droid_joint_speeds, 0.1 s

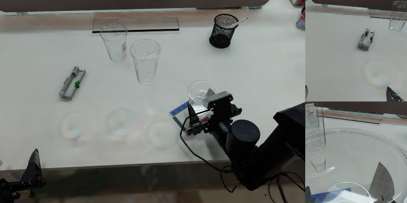R joints 19 119 26 86 0 -1, 406 -157 56, 93 33 -16, 34 -94 0, 71. L joints 4 1 0 -12 2 -2, 239 313 122, 97 3 -24, 5 -100 5, 88. Camera 69 4 604, 54 -2 -84, -4 -100 0

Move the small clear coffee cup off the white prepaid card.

[0.00, -0.24, -0.02, -0.19, 0.00, 0.00, 0.25, 0.00, 0.00, 0.00, 0.00, 0.00, 0.00, 0.00]
